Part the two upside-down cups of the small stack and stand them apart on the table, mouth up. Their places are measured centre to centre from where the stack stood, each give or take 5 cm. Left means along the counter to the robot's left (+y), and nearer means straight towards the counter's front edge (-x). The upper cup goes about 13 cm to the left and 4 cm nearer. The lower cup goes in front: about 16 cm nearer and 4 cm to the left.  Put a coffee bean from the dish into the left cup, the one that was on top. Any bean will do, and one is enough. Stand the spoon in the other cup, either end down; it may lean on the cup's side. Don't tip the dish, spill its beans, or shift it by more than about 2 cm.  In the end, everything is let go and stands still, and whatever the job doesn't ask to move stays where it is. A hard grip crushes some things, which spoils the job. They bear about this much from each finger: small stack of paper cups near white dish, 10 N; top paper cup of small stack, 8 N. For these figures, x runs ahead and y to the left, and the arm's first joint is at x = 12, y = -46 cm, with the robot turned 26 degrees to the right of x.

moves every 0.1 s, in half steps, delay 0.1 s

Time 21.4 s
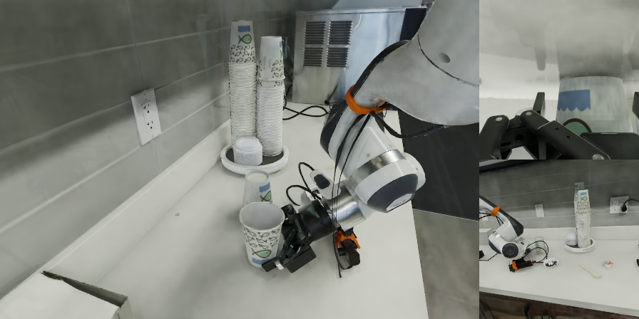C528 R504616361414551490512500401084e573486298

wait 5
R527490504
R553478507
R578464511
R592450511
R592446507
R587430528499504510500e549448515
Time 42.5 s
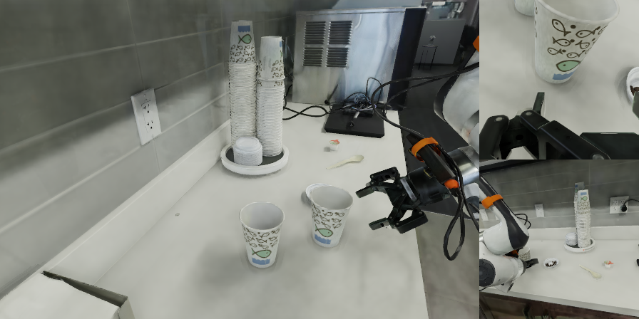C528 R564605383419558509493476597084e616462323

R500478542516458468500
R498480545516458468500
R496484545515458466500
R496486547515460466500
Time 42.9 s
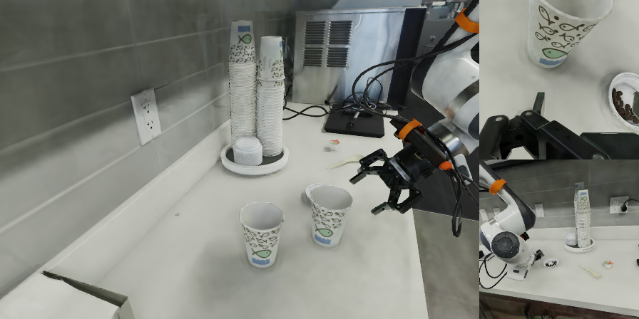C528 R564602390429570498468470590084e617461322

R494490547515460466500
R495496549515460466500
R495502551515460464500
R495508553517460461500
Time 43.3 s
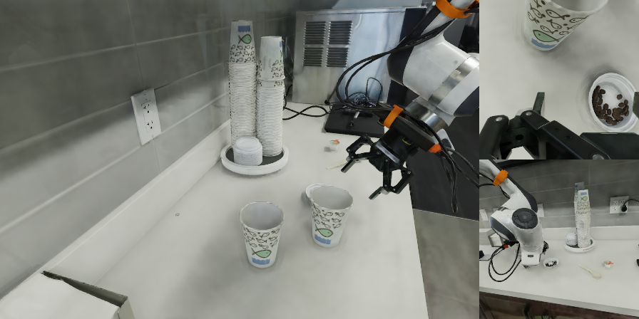C528 R564599397441580491445468577084e615462322

R491512554517460461500
R489514554517460461500
R487518554517460461460
R488520556517460459460
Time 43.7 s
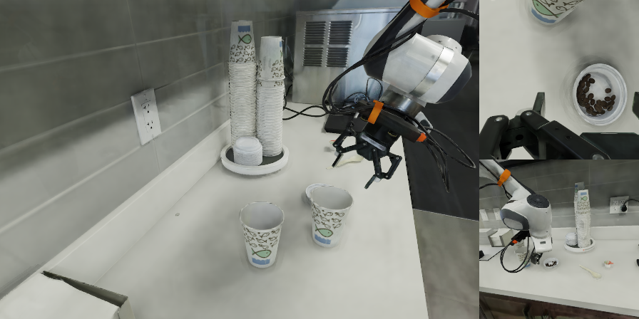C528 R562599405457590489425471560082e608464322

R485522555517460459460
R483524555519460459469
R481526551519460459479
R481528549519460459488
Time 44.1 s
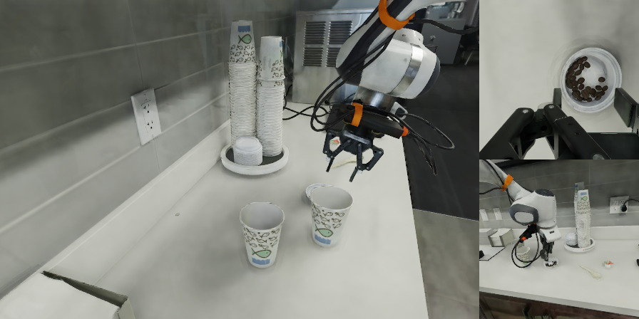C528 R559601412475596491411480540045e599469323

R478532547519460459500
R480532545519462461500
R485526536514472470500
R488524530511482478500
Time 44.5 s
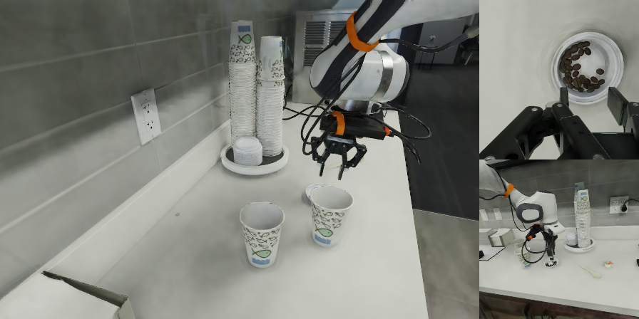C528 R555605417492600496403493521042e590475323

R489520526508488485500
R491518523504492487500
R491514519505492489500
R490514516503492492500
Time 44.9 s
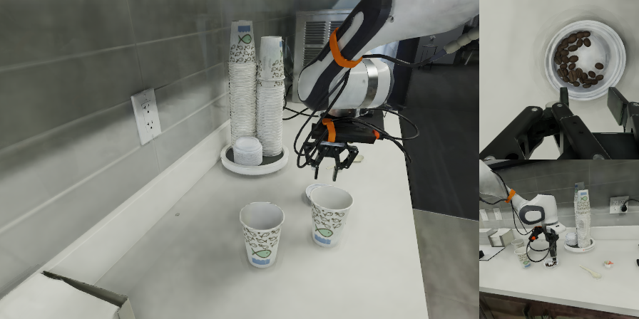C528 R554608420496600499402497518042e585479324

R488516512503492492500
R487516510501492494500
R487514508501494494500
R491510507501494496500
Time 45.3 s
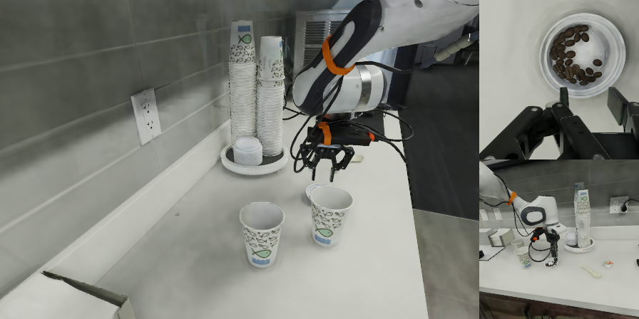C528 R552610421498600500401498516042e583482324

R493506507499496496500
R495502505
R496502503
R496502503
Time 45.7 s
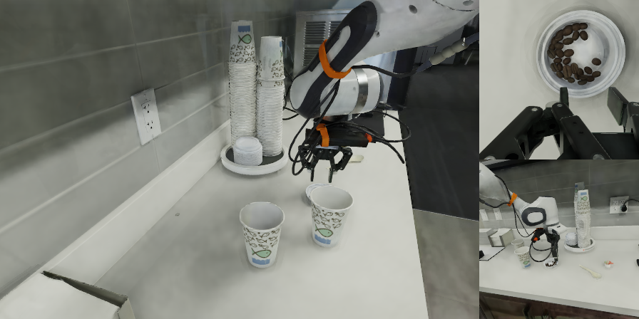C528 R552610422499600501401499516042e582483324

hold
hold
hold
hold
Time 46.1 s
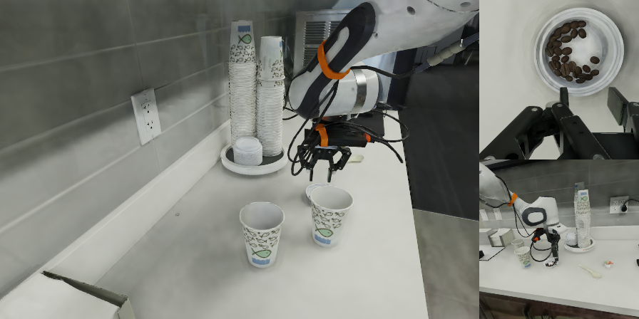C528 R552610422500600501401500515042e582483324

hold
hold
hold
hold
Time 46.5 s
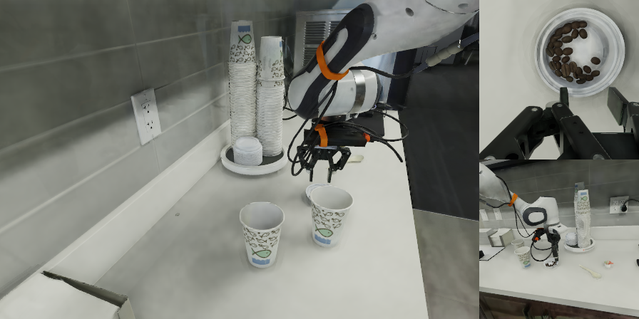C528 R552611422500600500401500514042e581483325

hold
R494500483500500500472
R486502470500500500472
R486502470500500500474
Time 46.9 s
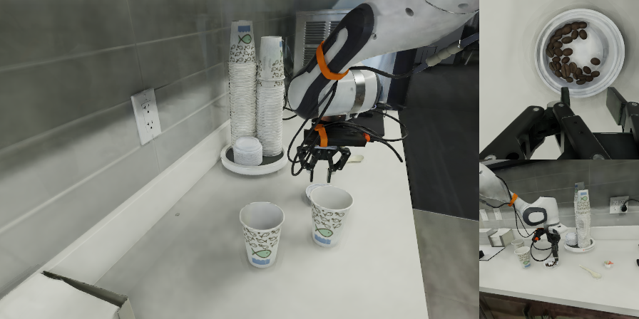C528 R551611422500600500401500514030e581483324

R487502463502500500484
R489504461502502500493
R491504461
R496502468
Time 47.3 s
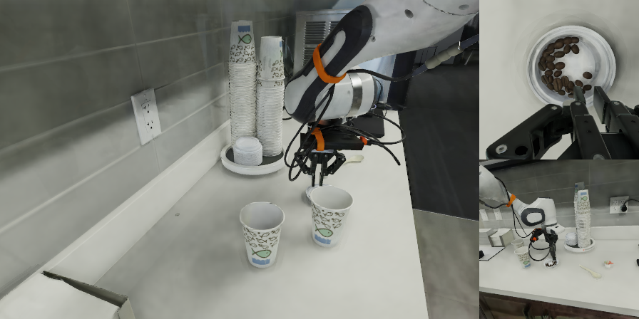C528 R548612417501600499401501512013e580483323

R498504474504504501500
R499504480504506501500
R500506482505506503500
R498506484505506503500
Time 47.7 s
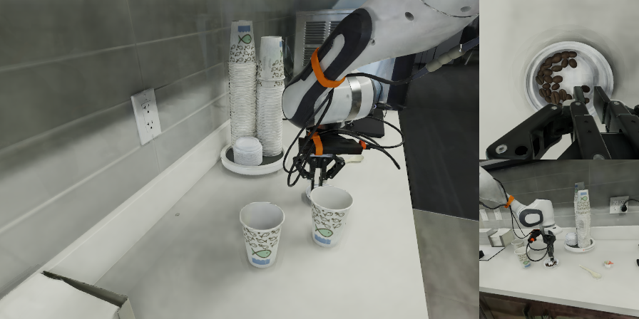C528 R548613415502600498401502512013e580483322

R498510486505504503500
R499512490505504503500
R499510492506504503500
R499506496506506503500
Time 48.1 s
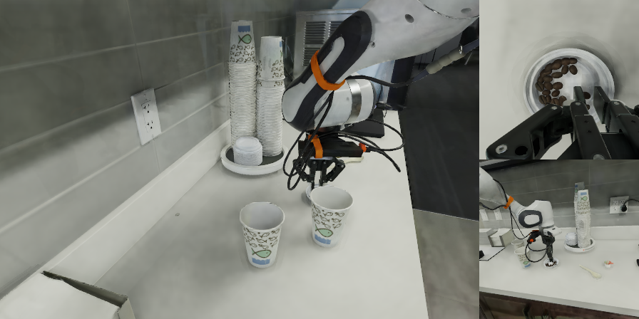C528 R547614413502600498401502512013e580483321

R500504498506506503500
R500504498506506503500
R500504498505506503500
R500504498505506503500
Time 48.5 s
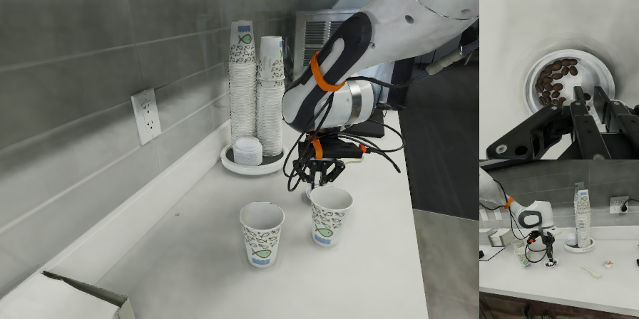C528 R548615414502600498401502512013e580484321

R499502496505504503500
R497500494
R497498494
R499496496
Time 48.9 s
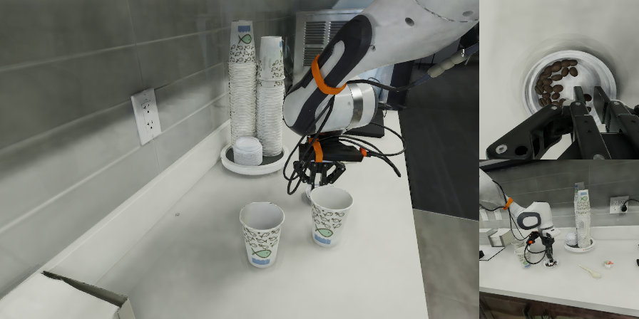C528 R547616413501600500401501514013e580483321

R500494500
R502494502
R502494502
R502494500
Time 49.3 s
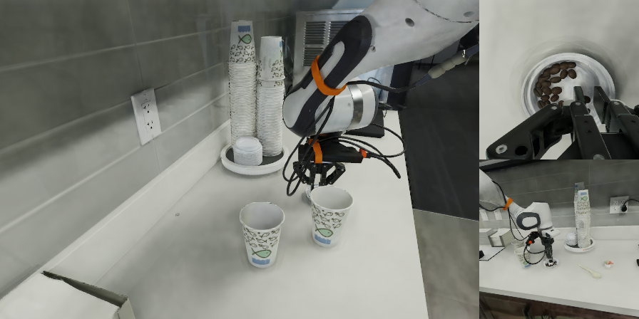C528 R547615413501600501401501514013e580483320

R502496498
hold
hold
hold
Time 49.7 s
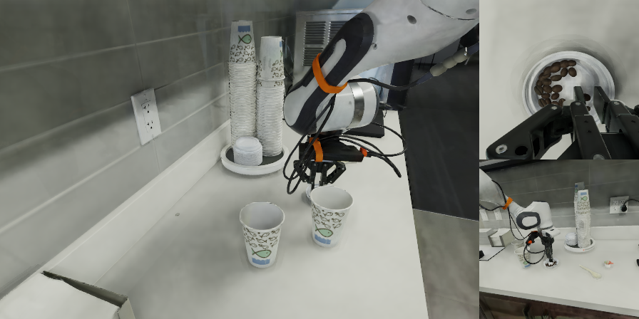C528 R547615413500600501401500515013e580483320

hold
R500502500
hold
R500504502
R500504502
R500506502
R500506502
R500506502
R500508502
R500508502
R500510502
R498510502
R498510502
R498510502
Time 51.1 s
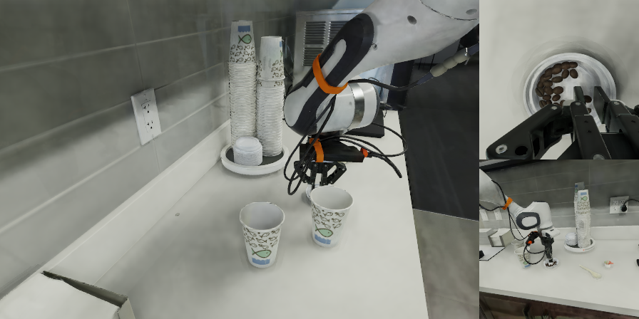C528 R548615413500600500401500514013e580483320

R498510502
R496510503
R497510505
R497508505
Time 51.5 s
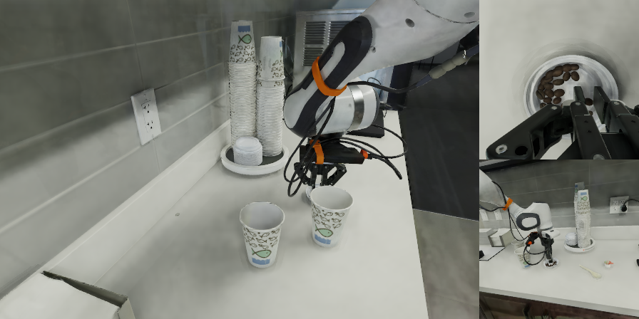C528 R548617412501600500401501514013e579484320

R497508508
R495504509
R495502509
R495502509
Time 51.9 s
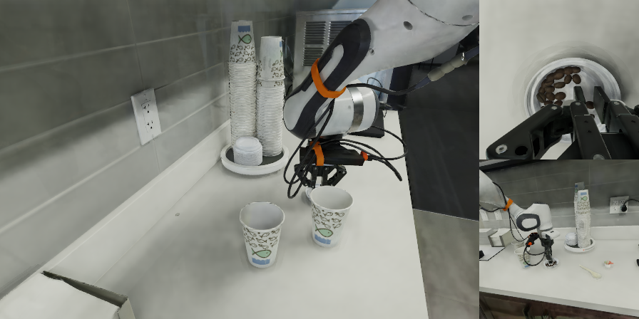C528 R548617412501600500401501514013e579484321

R495502509
R495502509
R497502508
R497502506
R499502504
hold
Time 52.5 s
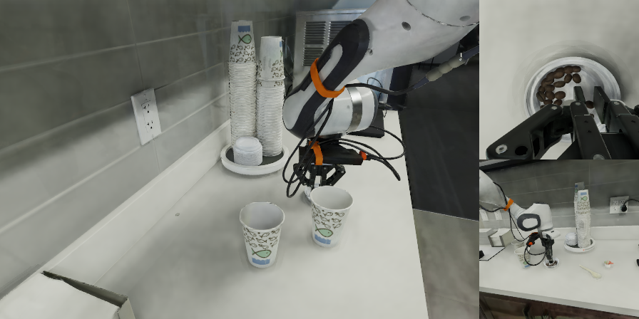C528 R547617413500600500401500514013e579484321

hold
hold
R502502500500500500486
R502502500500500500486
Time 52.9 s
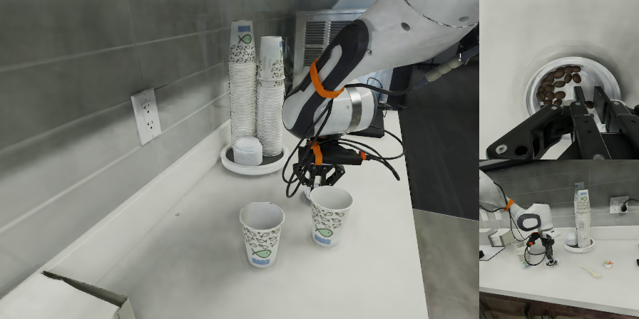C528 R547617413500600500401500514012e579484321

R502502500500500500488
R504502497
R504502497
R504502497
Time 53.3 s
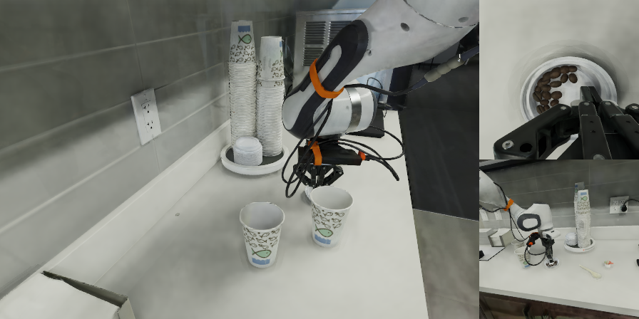C528 R547617414500600500401500514000e579484321

R504502497
R504502497
R504502497
R504502497
R504502497
R504484497
R504466497
R504424497
R504382497
R499390490
R495414480
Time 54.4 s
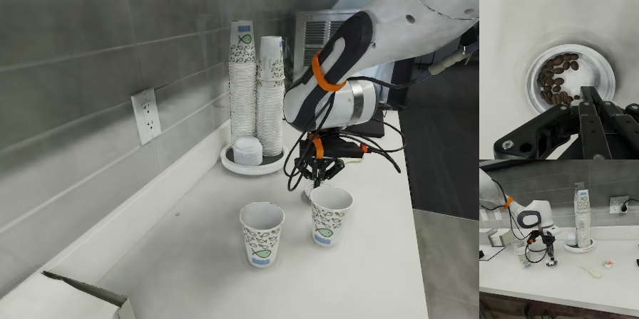C528 R547609416500600502401500512000e580482320

R499448478494504501500
R507470477496504499500
R509478479495504497500
R509478481497504496500
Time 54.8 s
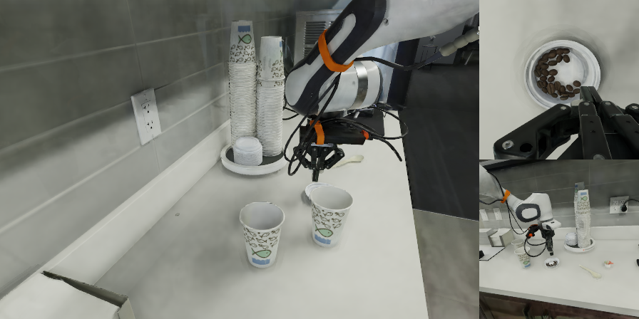C528 R547605415499600501401499513000e583479318

R504478483
R502482488
R501488492
R502494498
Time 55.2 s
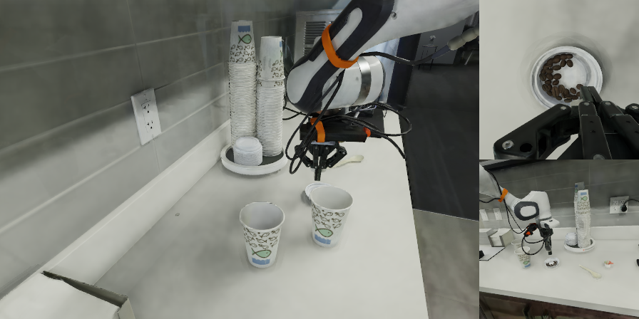C528 R547603413500600501401500514000e584477317

hold
hold
R498504502
R498504502
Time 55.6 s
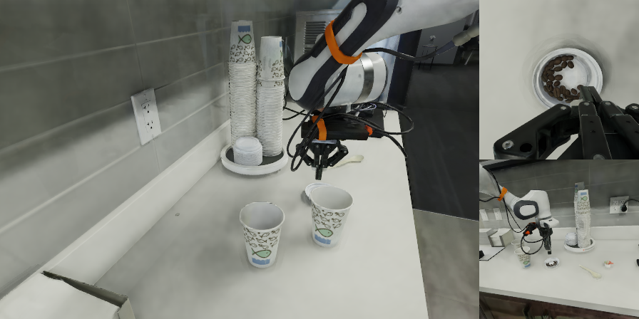C528 R548602413500600500401500514000e585477317

R498504502
R498504502
R498504502
R498504502
R498504502
R499504504
R499504504
R499502504
R499502504
R497500505
R497500505
R497498505
R496498503
hold
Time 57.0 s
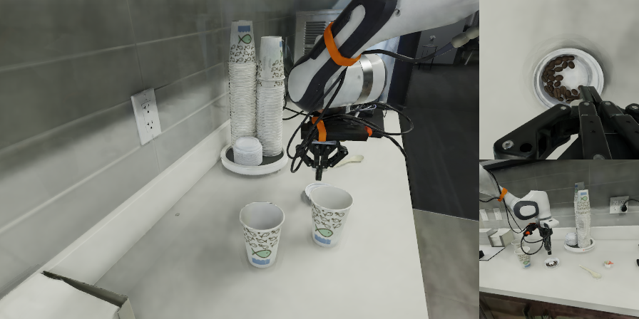C528 R547602413500600500401500514000e585477317

hold
hold
hold
R512510516500500500540
R520516529500500500540
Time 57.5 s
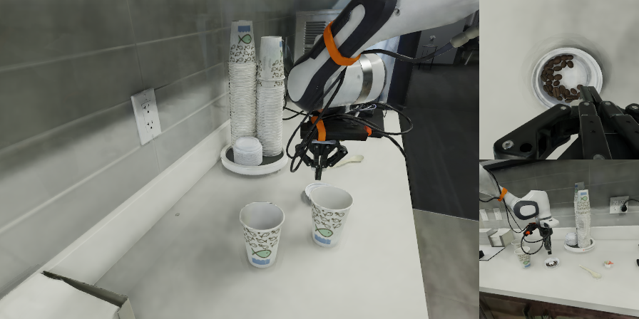C528 R547603413500600501401500514002e584477317

R526522539498500500540
R526522539498498502531
R516520530498498502522
R507520521499498504513
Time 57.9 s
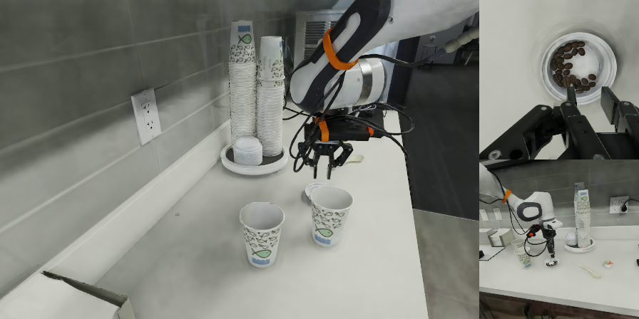C528 R552605418502600501401502515037e583479320

R500520512
R497520510
R499520510
R500520512
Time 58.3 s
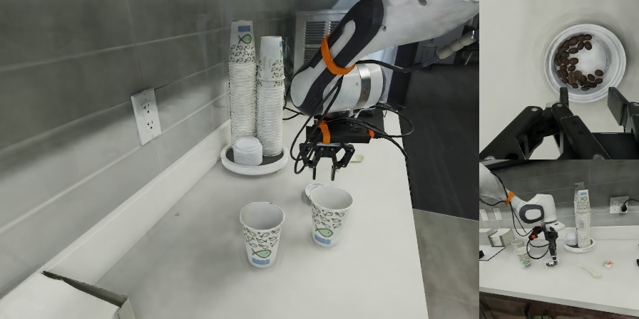C528 R553608419502600500401502515042e582481321

R500520514
R498514514
R498510512
R495506509
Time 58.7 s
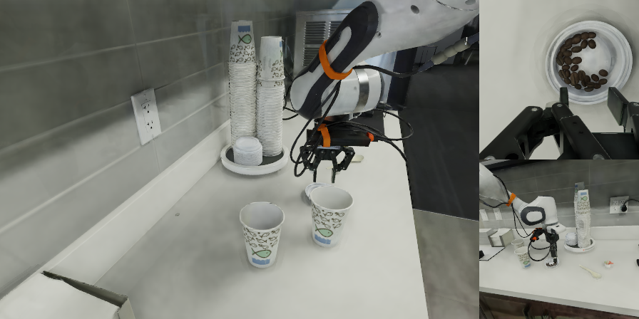C528 R554610420502600500401502515042e581482323

R495502507
R495502507
R495502507
R497502506
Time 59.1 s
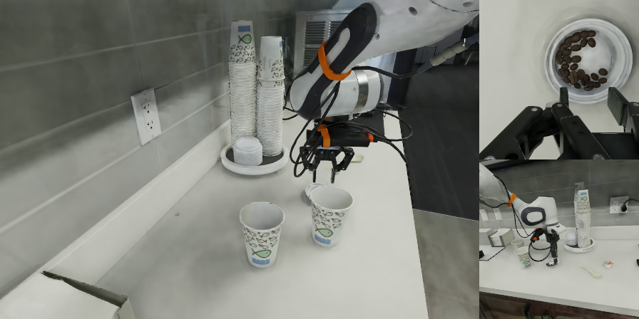C528 R553610421501600500401501515042e581483323

R499500504
hold
hold
hold
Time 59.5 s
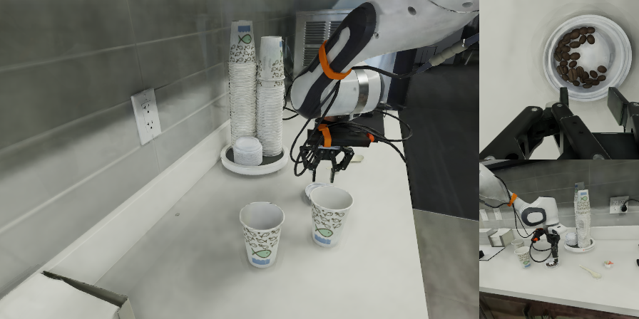C528 R553610421500600500401500514042e581483323

hold
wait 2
R496502484500486500469
R490504469500474500469
R486506458500466500471
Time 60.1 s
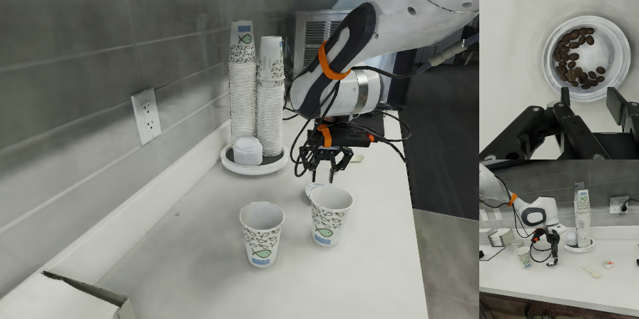C528 R552611421500600500400500509030e581483323

R489506453500466498481
R495502452500470498491
R500500458500478498500
R505500463500484500500
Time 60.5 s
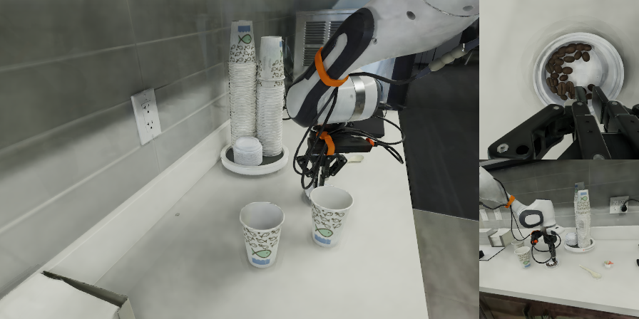C528 R549613417500600501400500494011e581483322

R506500467498488500500
R508502469498490500500
R506504473498494500500
R507504479
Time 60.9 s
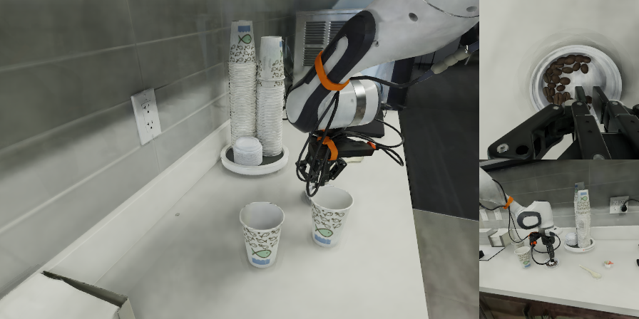C528 R549615414500600500401500489011e581483321

R508502483
R508498485
R508496487
R509496489
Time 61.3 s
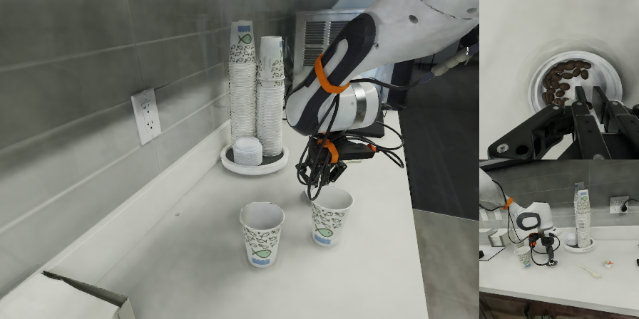C528 R549616413500600500401500489011e581482321

R507496489
R507496489
R507494489
R505494489
R503494492
R501496496
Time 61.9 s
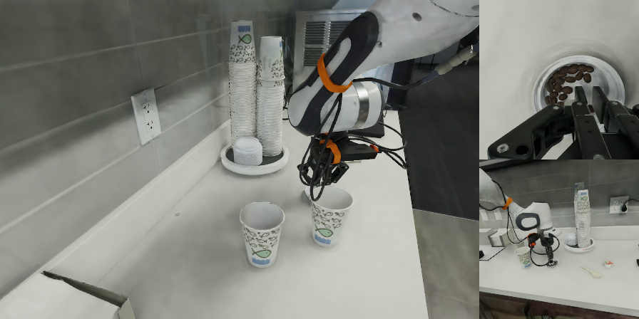C528 R550615412500600500401500489011e581482321

hold
hold
hold
hold
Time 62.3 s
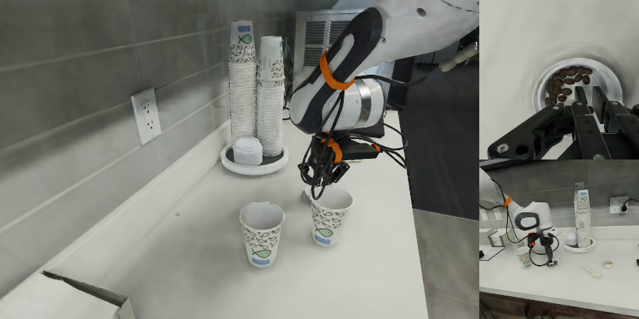C528 R550615412499600500401499488011e582481321

hold
R501504504
R501504504
R501506504
R501506504
R501506504
R501508504
R501508504
R501508504
R501508504
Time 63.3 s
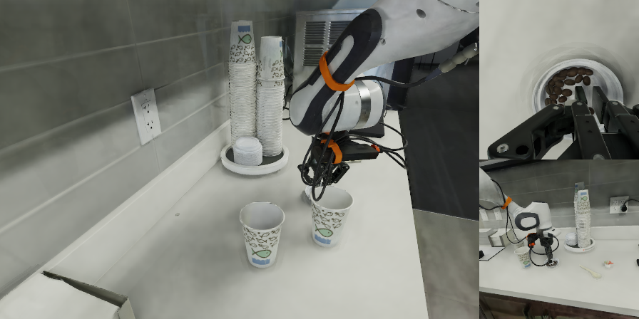C528 R550615412500600500401500488011e582481321

R499506504
R497504505
R496502503
R494502503
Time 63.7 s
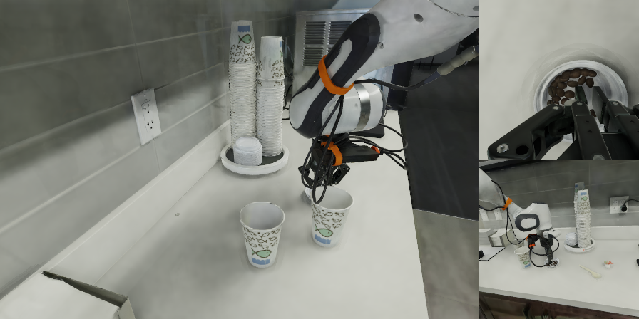C528 R550616412501600500401501488011e581482321

R494502503
R496504503
R498504498
R499502494
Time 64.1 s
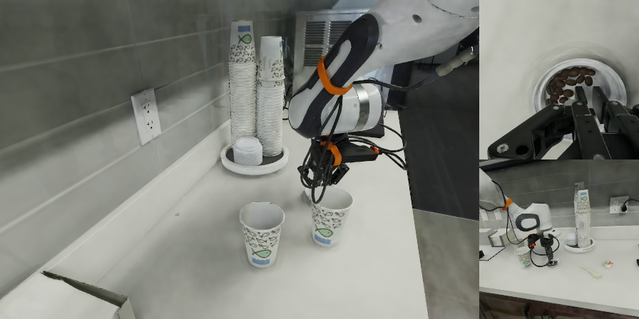C528 R550617412500600500401500488011e581482321

R499502492
R499500490
R500500486
R500500484
R501500482
R503500479
R503500481
R503498481
R502498484
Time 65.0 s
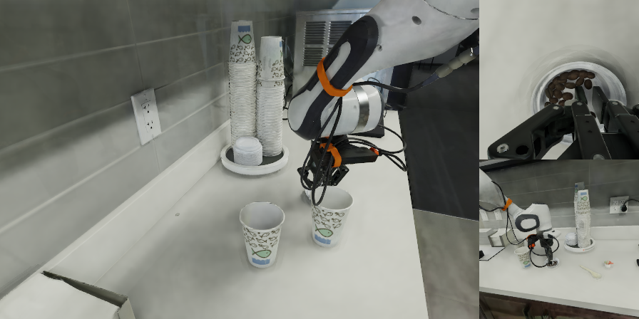C528 R550617411501600500401501487011e581482321

R501498482
R501500482
R504502483
R504502483
R506502485
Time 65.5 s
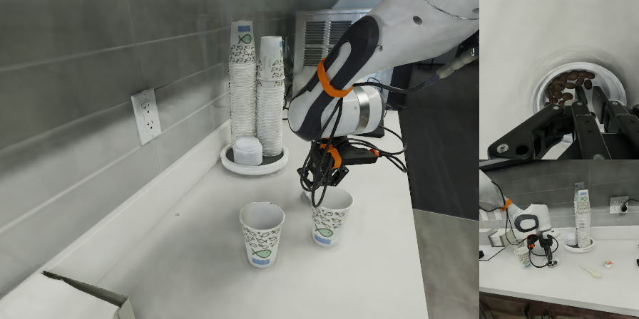C528 R549617411500600501401500488011e581482321

R506502485
R506502485
R506502485
R506502485
R504502487
R505502491
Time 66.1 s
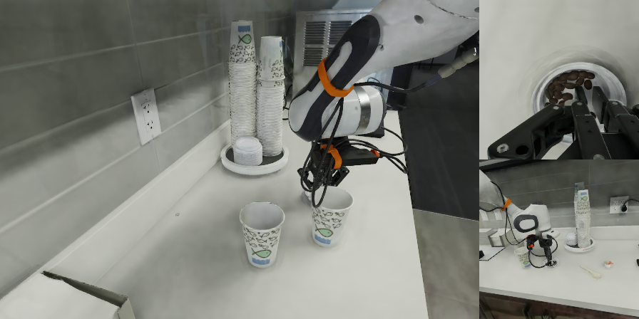C528 R549617410500600500401500488011e581481320

R505502495
R504502497
R504502499
R504502501
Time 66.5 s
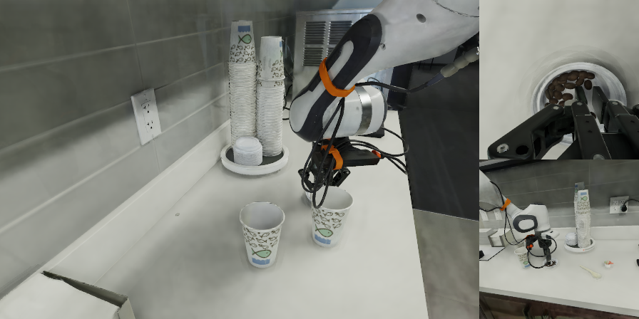C528 R550617409500600500401500488011e581481320

hold
R500498502500486498500
R498496502500474498500
R498496502500464498500
R496496503500458498500
R496496503500456498500
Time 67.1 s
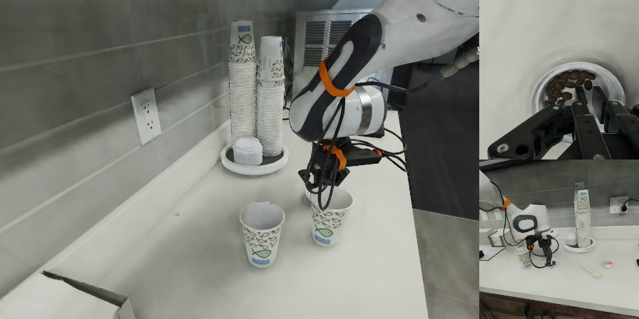C528 R549617409500600500403500477011e582481320

R494496503500454498500
R494496503500454500500
R494496503500454500500
R495496505500454500500
